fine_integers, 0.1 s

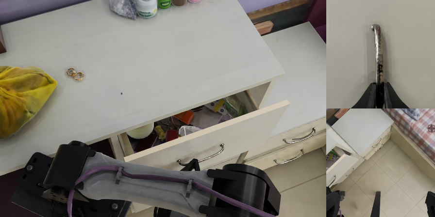R 283 -274 315, 48 0 -88, -1 -100 -1, 90. L 192 51 -133, 97 11 -21, -20 -15 -97, 9. Camera -116 5 716, 44 18 -88, 40 -92 1
28325,-27442,31549,-30354,243,-7740,8960,19229,5075,-13312,-15246,11952,-11152,892

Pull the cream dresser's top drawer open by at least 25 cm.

28324,-27439,31550,-30353,242,-7740,8960,16466,2158,-13263,-14616,12473,-12289,0
